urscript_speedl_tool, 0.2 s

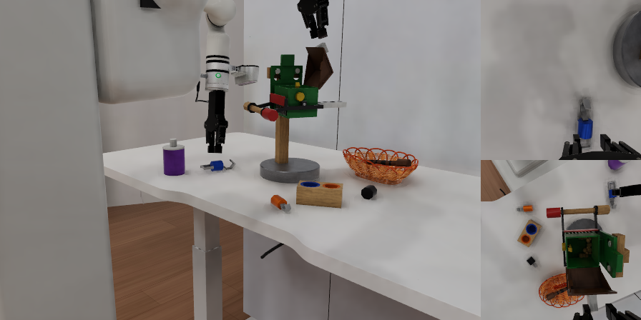R 165 -45 969, 27 95 13, -33 -3 94, 26. L -62 224 1051, -4 98 -21, 45 -17 -88, 34. Camera 282, 0 24 97, 100 0 0

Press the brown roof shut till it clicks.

speedl(in_tool([0.000, -0.007, 0.145, 0.03, -0.02, -0.05]), a=5) # right
rq_move(156) # right
speedl(in_tool([0.000, 0.000, 0.000, 0.00, 0.00, 0.00]), a=5) # left
rq_move(123) # left
